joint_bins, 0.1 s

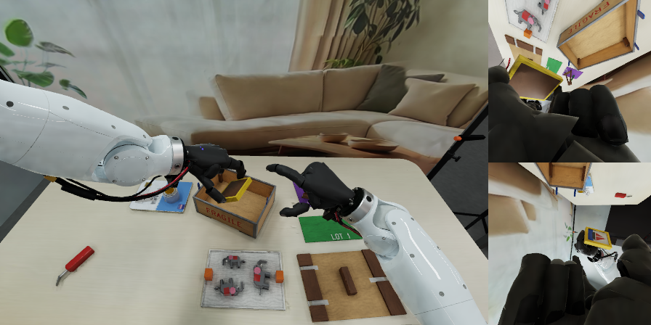R joints -90 -57 83 -101 -60 -47 -21, 425 -95 285, 1 90 -43, -72 -29 -63, 81, tips -39 -101 204, -35 -202 198, -20 -127 109, -5 -129 101, 11 -125 93. L joints -42 -68 72 -107 -27 -17 28, 433 39 277, -35 -48 -80, 90 -42 -14, 71, tips -47 88 193, -42 172 193, -33 122 110, -15 126 104, -3 128 97. Camera 82 -11 704, 72 1 -70, 0 -100 -1

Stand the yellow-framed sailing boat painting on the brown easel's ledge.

132 129 126 129 110 123 114 222 128 128 128 128 128 128 128 128 128 128 128 128 128 128 128 129 128 128 130 122 122 121 152 128 128 128 128 128 128 128 128 128 128 128 128 128 128 128
